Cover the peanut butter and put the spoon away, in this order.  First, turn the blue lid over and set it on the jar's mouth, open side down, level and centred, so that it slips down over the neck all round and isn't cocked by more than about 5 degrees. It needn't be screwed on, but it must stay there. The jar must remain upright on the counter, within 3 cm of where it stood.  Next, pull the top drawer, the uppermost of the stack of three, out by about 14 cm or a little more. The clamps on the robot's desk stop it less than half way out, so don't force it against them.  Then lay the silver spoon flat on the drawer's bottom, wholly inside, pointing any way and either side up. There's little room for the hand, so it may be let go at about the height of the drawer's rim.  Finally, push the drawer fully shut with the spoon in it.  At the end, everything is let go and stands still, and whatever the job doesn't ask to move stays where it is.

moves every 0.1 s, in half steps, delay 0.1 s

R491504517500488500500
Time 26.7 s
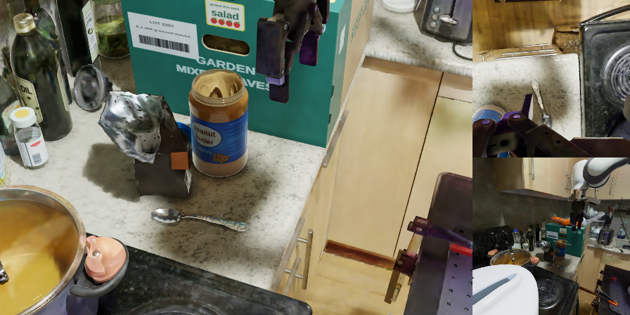C542 R519604390504600493454495411088e627514353

R483510534502476502500
R465518569503452505500
R450526602505434505500
R439530620505420505500
R432534627505416505500
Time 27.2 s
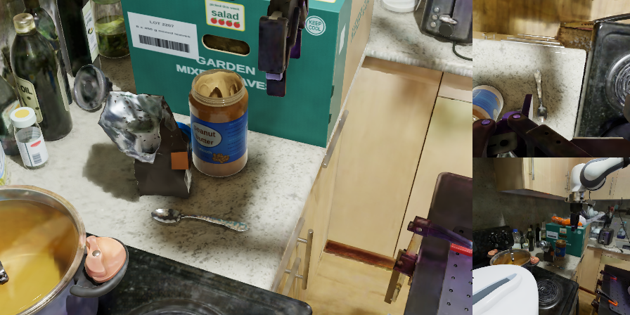C542 R516606399503600495477496403088e622513356

R426534626505412505500
R424534626507412505500
R424532626507410505500
R426532626509410505500
R426530628509410505500
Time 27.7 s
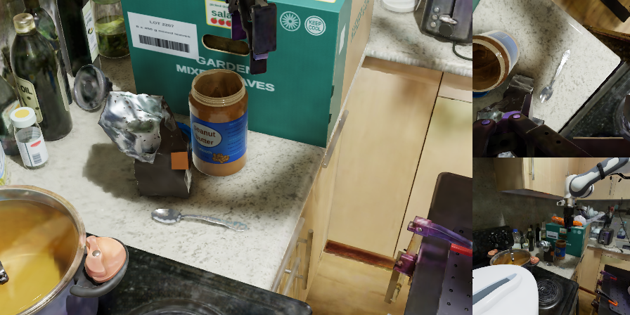C542 R504614424500600500536500407088e605513366

R426530628509412505500
R424530626507412507500
R422530626505412507500
R427528618505420507500
R434526611505428507500
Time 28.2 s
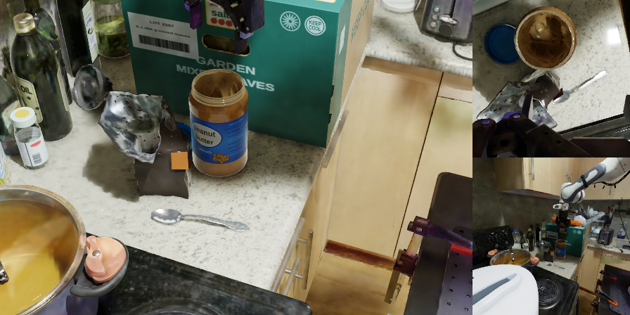C542 R494619443496600503577505436088e591517374

R446520587503444507500
R456512564503460505500
R468504539501476504500
R476496523501486504500
R482494511499492504500
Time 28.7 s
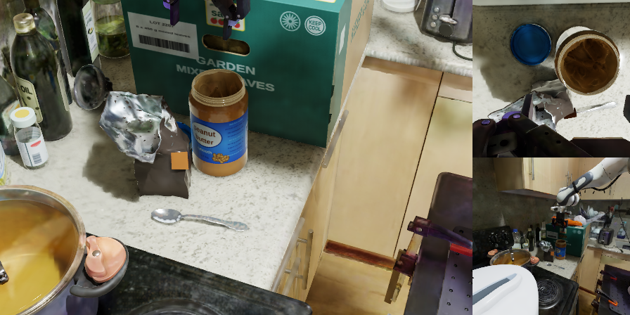C542 R488623455494600503592507462088e580521380

R489492508499496504500
R491494507
R491494507
R491496505
R491496505
R493496505
R493496505
R493496505
R493496505
R493496505
R493496505
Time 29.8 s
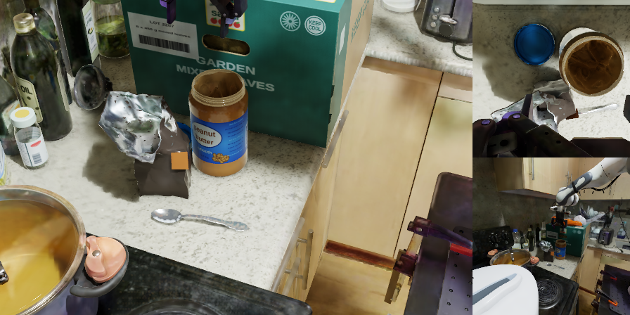C542 R487623456493600503593508463088e580522380

R495498505
R495500503
hold
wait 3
R483512505502500500491
R468522513504500501491
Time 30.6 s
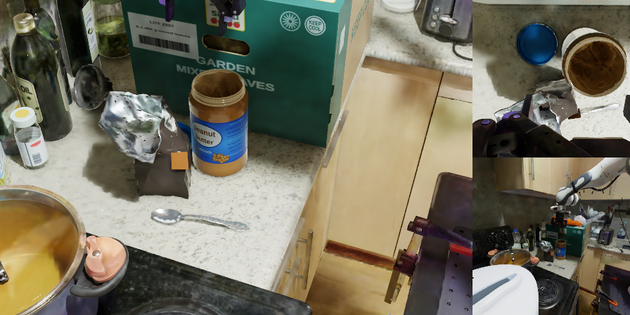C542 R486623457492600503593508464087e578523381

R437548529508500499473
R411568541512500500479
R393584550514502498462
R384592555517502497472
R392596554517504493470
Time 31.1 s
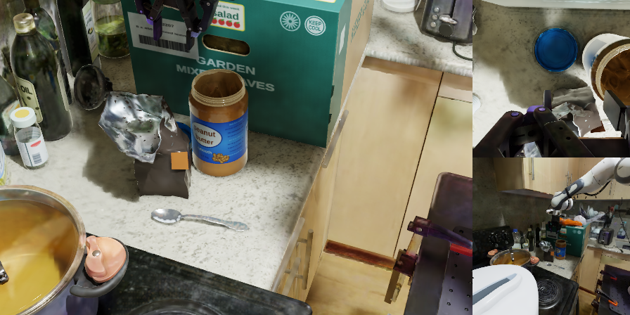C542 R472634462492599508593511466045e567531386

R401596553518504487480
R424602547516504476490
R441606539515506470500
R461608532511506467500
R471606530509506471500
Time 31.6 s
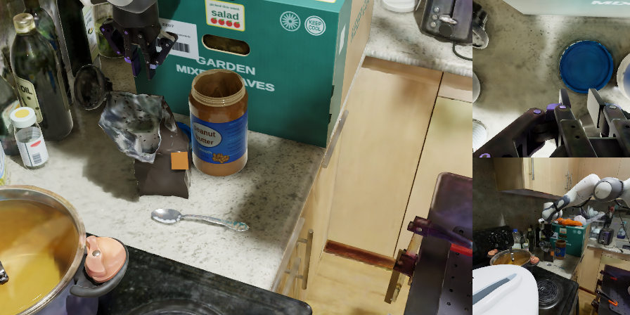C542 R461652468501599513594503466025e552548392

R480602525507504481500
R489596521504504488500
R497584518503504494500
R502570514502504498500
R496548512502504502500
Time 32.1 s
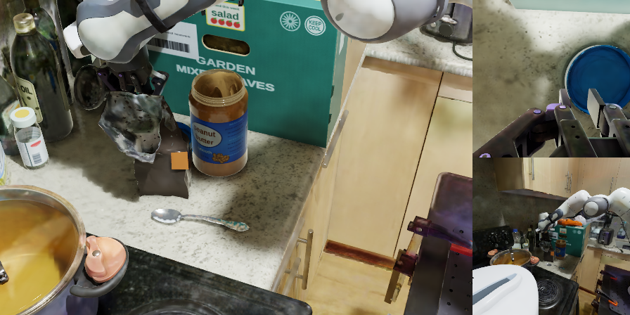C542 R459673470510599513594495466025e544565396

R493530505501504504500
R490512502
R490500500
R490496498
R490496498
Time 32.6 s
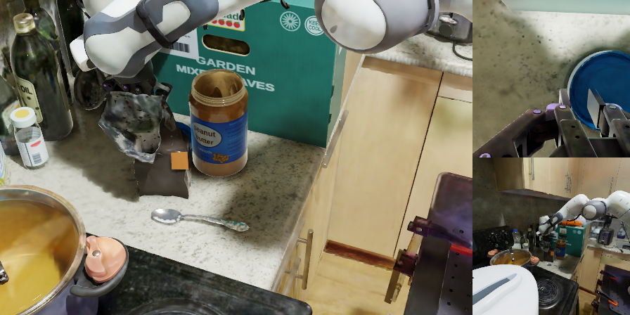C542 R459679471510599512594495465025e543569397

R490496496
R492496497
R492496497
R492498499
R492498499
R492498499
R494498499
R494498499
R494498499
R494498499
R496498499
R496498499
R496498499
R496498499
R496498499
R496498499
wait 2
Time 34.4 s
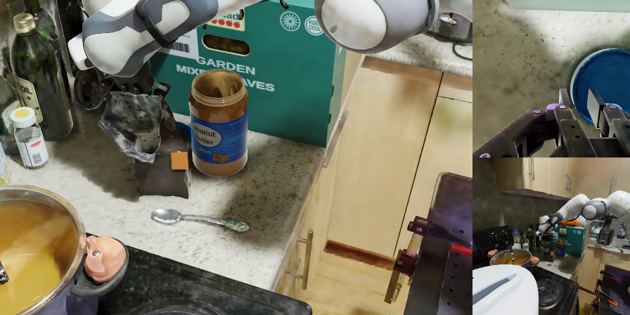C542 R458678471509599513593496464025e543569397

hold
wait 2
R502508500
R504516501
R504528503
R506536503
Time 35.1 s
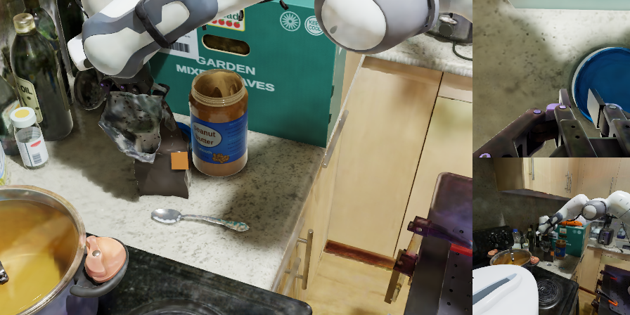C542 R458679471509599513593497464025e543569398

R505538505
R503530505
R501524504
R501520504
R499518504
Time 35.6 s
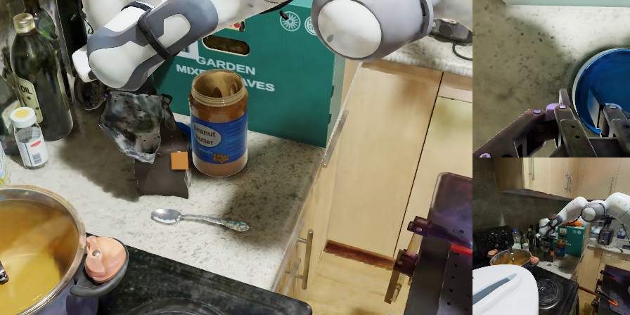C542 R459685471509599512593496464025e543572398

R501520504
R499520506
R499520506
R499514506
R499508506
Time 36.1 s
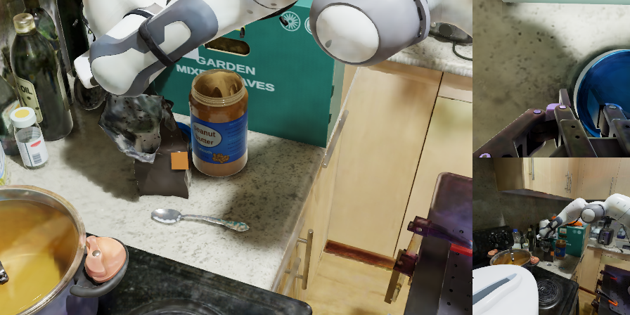C542 R459688471509599512593496464025e542573399

R499504504502500500476
R499504504502500500476
R499504504500500498479
R502504502500498498490
R502504502
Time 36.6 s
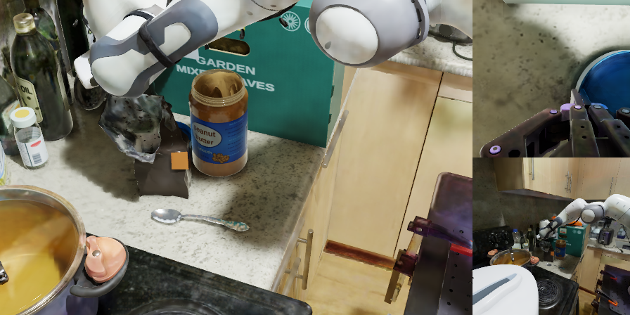C542 R459688472508599513593497463002e542574399

R504504501
R504504501
R504504501
R504504503
R504504503
R504504501
R504504501
R504504501
R504504501
R504504501
R504504501
R502504500
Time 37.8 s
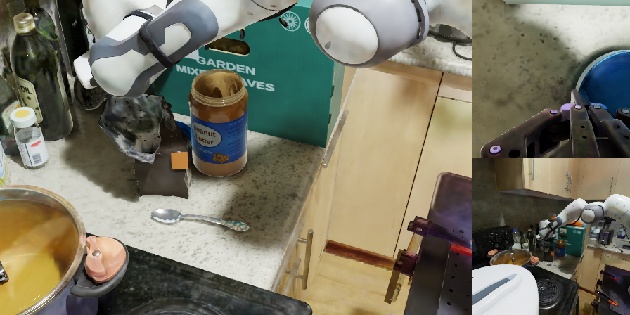C542 R459688472508599513593497464002e542574399

R502504500
R502504500
R504504501
R504504499
R504504499
R504504499
R504504499
R502486500
R502466500502500498499
R497426504
R495390503504500501499
R497358504506500501499
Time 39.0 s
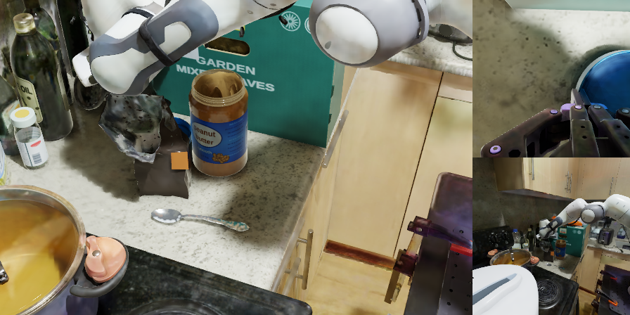C542 R458685473508599515593498465002e543573399

R500342500
R507338491504494499499
R513340484502490498499
R518344476500482498499
R521348469498476498499
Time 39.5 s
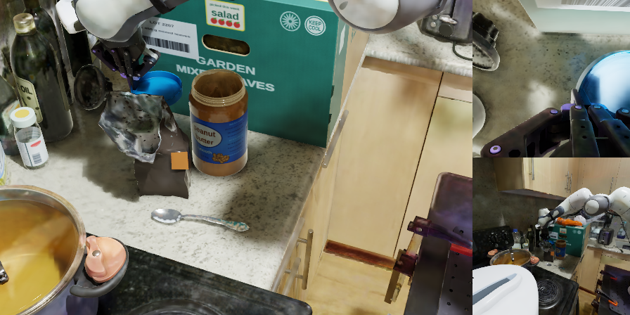C542 R455659476506598519595501467002e546562397

R537374455498468498499
R551398443496462497499
R576436429494456497499
R590460419494450497499
R575478431496462499499
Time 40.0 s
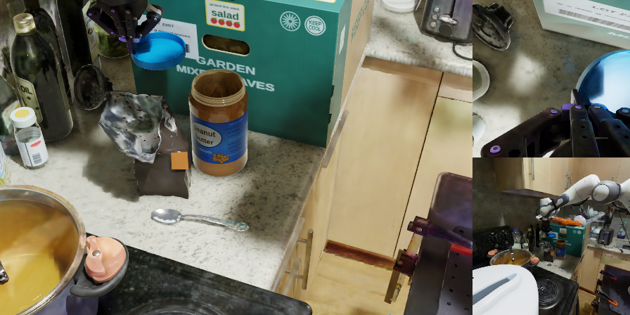C542 R458640472503598520599500488002e553548393

R582484428496460501499
R587484424496456501499
R573484436496466501499
R581480434496462501499
R584478430495458503499
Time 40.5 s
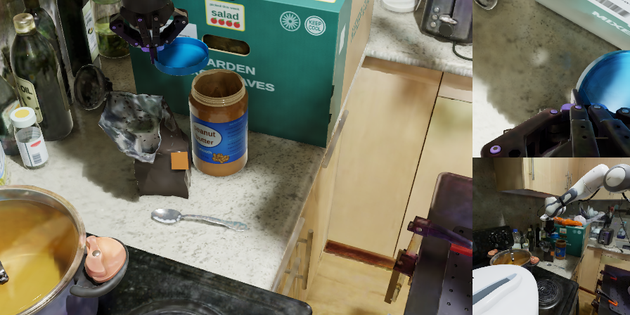C542 R468639463500598518599497512002e563535388

R570482442497466504499
R572484442497466504499
R569486444497466504499
R565488447497468504499
R555498456499472504499
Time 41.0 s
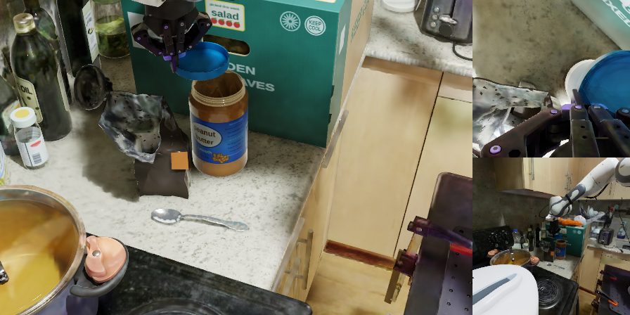C542 R478638455498599515594497534002e571528385

R544504464499476506499
R535508471499480506499
R528510478499484506499
R523510483499488506499
R519508485499492506499
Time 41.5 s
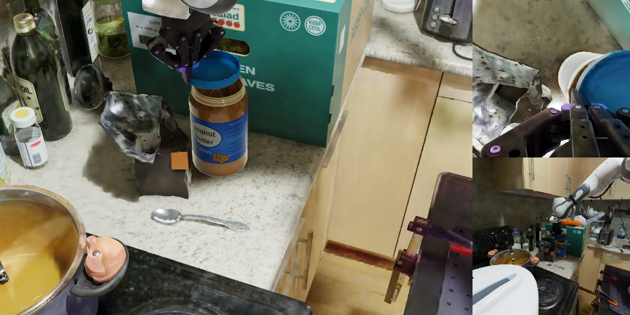C542 R482641451496599515588497547002e575525383

R516508486499492506499
R512506488497494506499
R512506488497494504499
R510502489497496506499
R507500491
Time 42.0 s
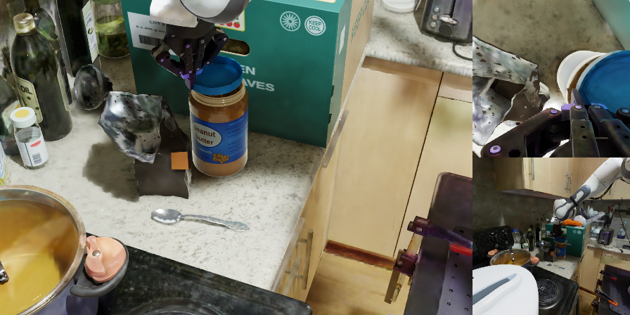C542 R483644450495599514586497551002e575525383

R507498491
R507498491
R507498491
R507498491
R507496491
R507496491
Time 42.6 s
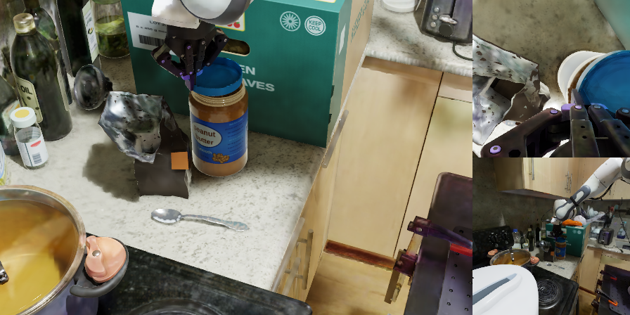C542 R483644450494599514586498552002e575525384

R509494491
R507494491
R507494491
R507494491
R507494491
R507494491500502502517
R507494493500502500517
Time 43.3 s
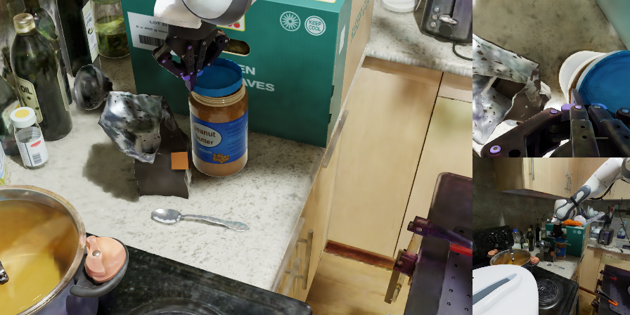C542 R483644450493599514586499552004e576524383

R507494493500500500514
R505494495
R503496496
R503496496
R500496498
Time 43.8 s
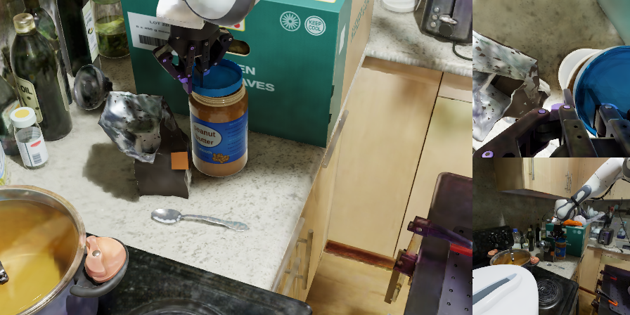C542 R484644449493599513586499552018e577524383

R500494498
R500494498
R500494498
R500494498
R500478498
R500464498
R505448495510506504505
R510438489517510505505
R521454481537520510517
R526474478549528512513
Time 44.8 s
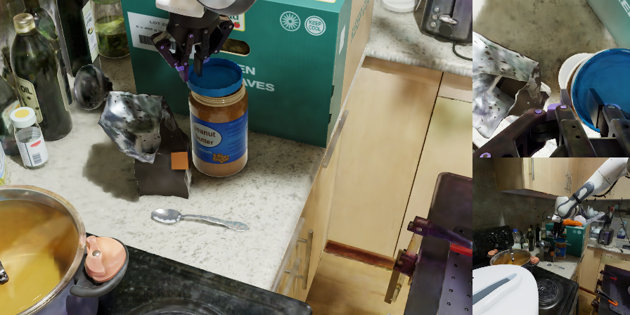C542 R484637450490598519587499550025e580522380

R524494473541524512510
R525504471540524514514
R521500485532520513513
R522498489538524514510
R515494494534522515500
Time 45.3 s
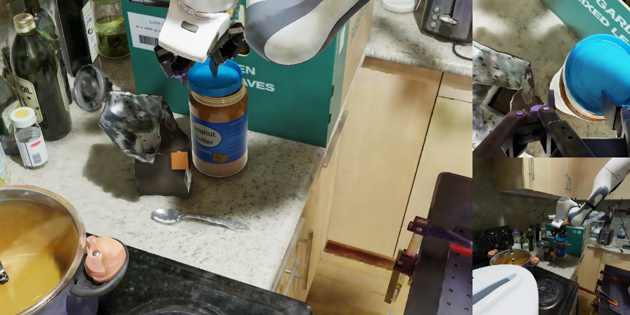C542 R487636445489588546593493537049e585518375

R518494491546526519514
R522494489552530518514
R519490495546528517510
R517486493554530520514
R517480495563534522513
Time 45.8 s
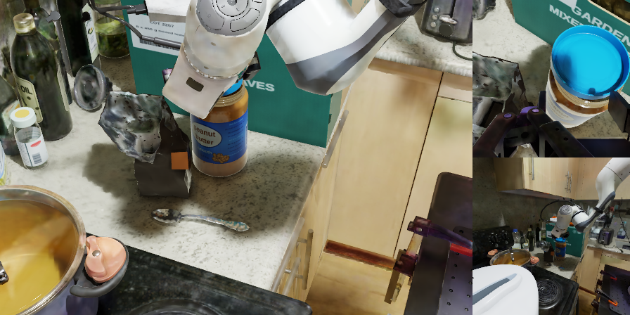C542 R491638441489573568597493522063e585518371

R517486497573532523525
R507494493577528524517
R495510503578520520508
R486522514578512516500
R476528525573504511500
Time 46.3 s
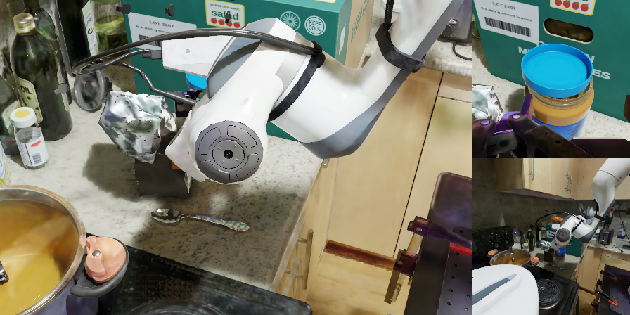C542 R498638439499538592600497502088e576521367

R465530529568500508500
R458522526554498506500
R454514521543496507500
R455500515529496509500
R459488514521496509500
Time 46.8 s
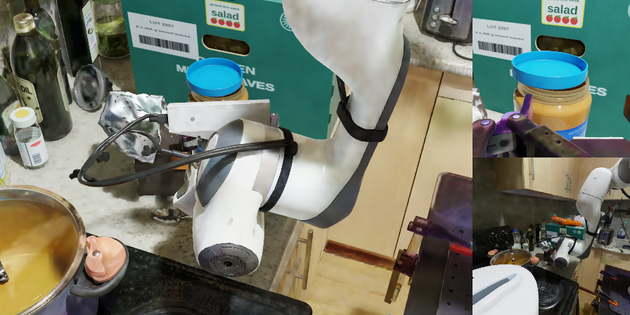C542 R500645441501509600600496500088e557533366

R462480512517496511500
R466476511515494510500
R468478509513494510500
R470480508513494508500
R470480508513496508500
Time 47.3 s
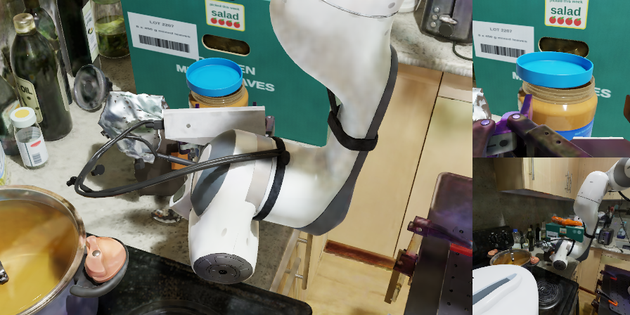C542 R498646442501506600600496499088e554536366

R470480508513496508500
R470480508513496508500
R470480508513496508500
R472482508513496508500
R475486506511496508500
R483494503507496505500
R487496504506496503500
R490496502
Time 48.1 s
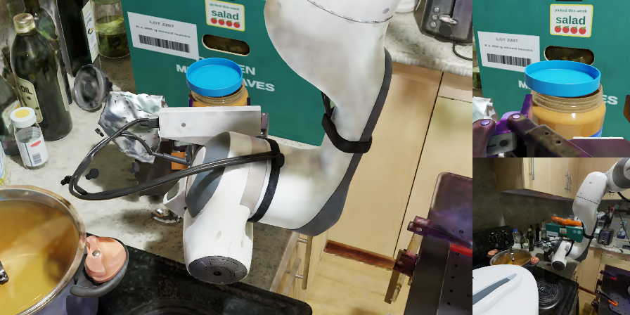C542 R496644442500502600600499500088e553537365

R491496503
R491496503
R491496503
R491496503
R491496503
R493498503
R496498501
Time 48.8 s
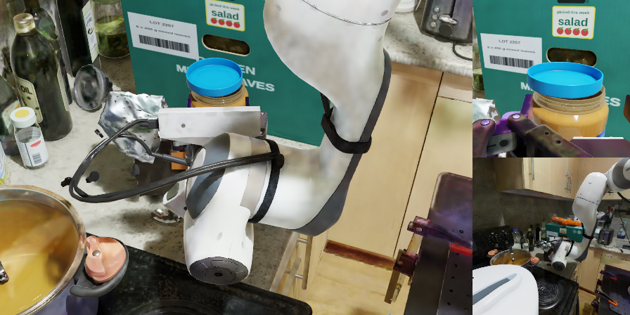C542 R495643443499501600600499501088e553537365

hold
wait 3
R499500508
R498498514
R497498530
R496500540
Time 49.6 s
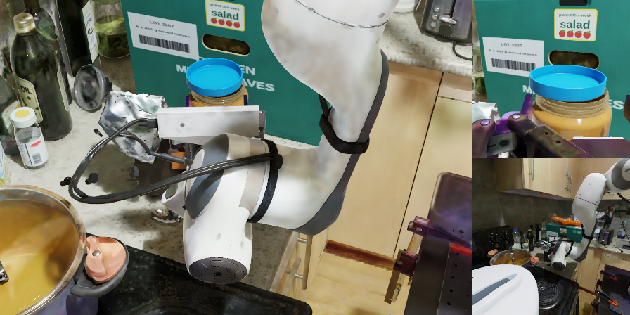C542 R494643444498499600600500502088e552538365

R496504538
R496508536
R495512534494502501500
R495514530492500501500
R495516530492500499500
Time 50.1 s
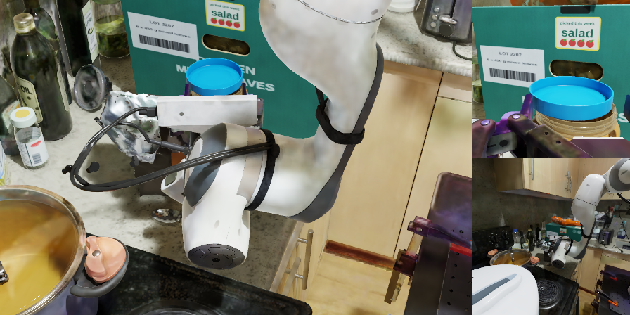C542 R494641449498497600600500502088e552538366

R496516526492500499500
R498516526492500499500
R496516526492500499500
R496514524490500498500
R499514518490500498500
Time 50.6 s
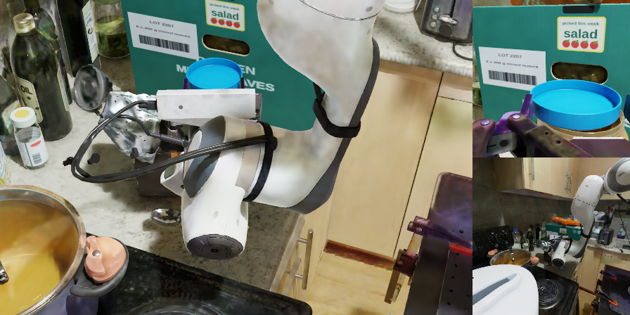C542 R493641453498496600600500502088e552539367

R500514512492502499500
R501514508492500499500
R499514506492500499500
R499514506492500499500
R499514506492500499500
R499514506492500499500
R499514506492500499500
R501512506492500499500
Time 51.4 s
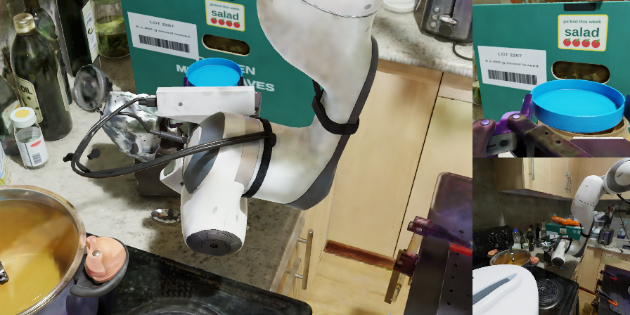C542 R493641454498498600600501502088e552539368

R501508504
R500504502
R500504498
R500504498
R500504498
R500504498
R500504498
R501504496
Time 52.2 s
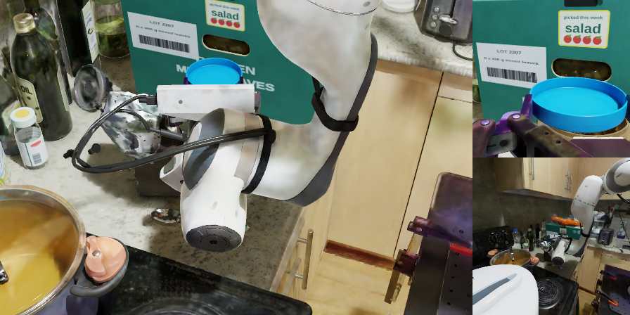C542 R493642455498499600600501502088e552539369

R501504496
R501504496
R503504496
R503504496
R503504496498500500460
R503504496498500500460
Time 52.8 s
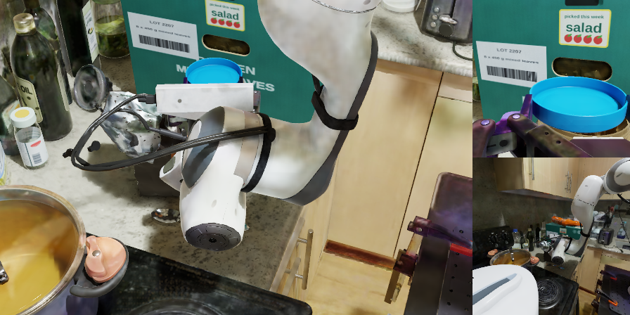C542 R493642455498500600600500502087e552539369

R503504496498500500460
R503504496498500500460
R503504496498500500460
R503504496
R503504496
R503502496
R503502496
R503502496
R503502496
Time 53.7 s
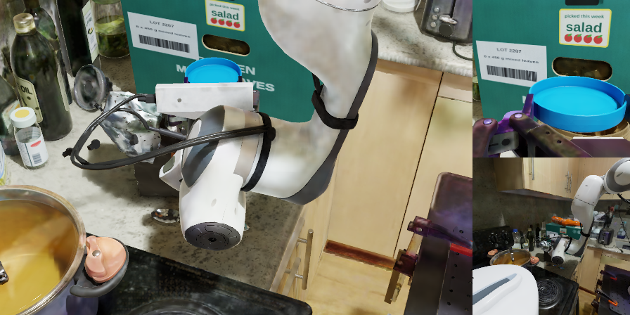C542 R493642455498500600600500502086e552538369

R503502496
R503502496
R503502496
R503502496
R503502496
R503502496
R502502498
R502502498
R502502498
R502502498
R502502498
R502488498502500502490
R502472498
R502454498501500520490
R502434498503502535490
R504422501506502568490
R503414505506502592490
R508416503508502619490
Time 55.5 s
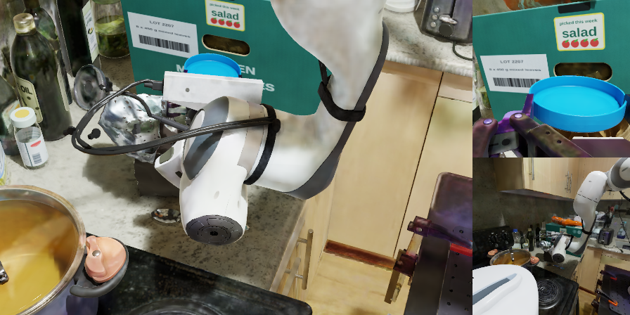C542 R492638454497502600598519502086e556535369

R508416503509500635490
R508422503512500646490
R508426503515500652490
R506438503514498656490
R505448505515496652490
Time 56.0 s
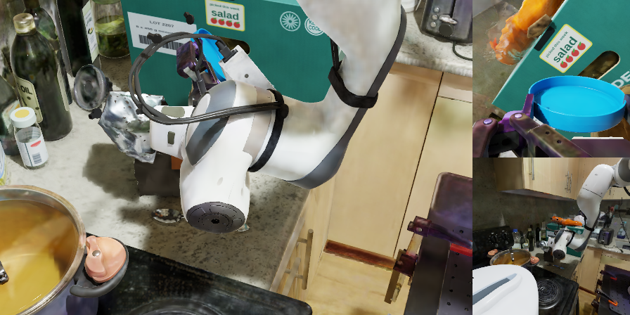C542 R493630453498500600550587501086e560531368

R503460507513496613490
R503476507512494615490
R503484507514494620490
R501486506513496597490
R499496508514494605490
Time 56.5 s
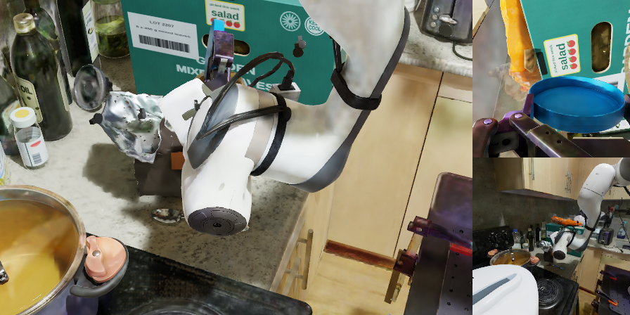C542 R494628452498497600473596503086e560531368

R497504508516494620490
R496514510516492630490
R495520509518492634490
R490522511517492624490
R488522512517492612490
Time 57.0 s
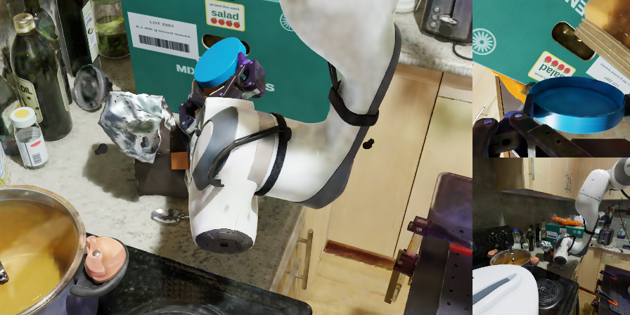C542 R496634450497494600415552500086e556535368

R486516514516494590490
R486510514517496571490
R484498514517500547490
R484488514515500531490
R486480514513502518490
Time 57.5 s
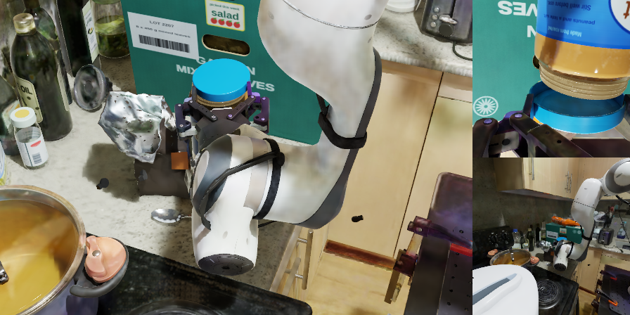C542 R496642450497492600400506497086e551540369

R488474514515504510490
R490470515515504506490
R490470515513504506490
R490472515514504504490
R490472513514504504490
R490472513514504504490
R490472513514504504490
R490472513514504504490
R492474513514504504490
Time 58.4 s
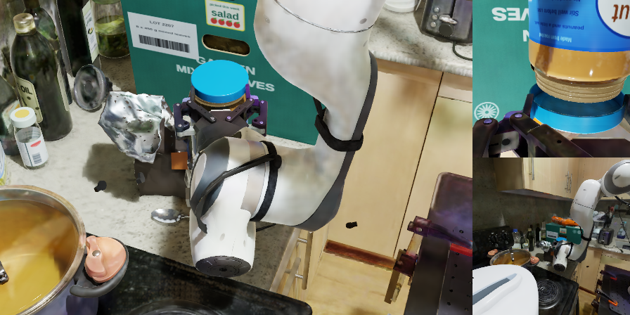C542 R496642450497491600400501497086e550541369

R492478511512502504490
R495488507508502501490
R497490506506502501490
R497490506506500501490
R497490504
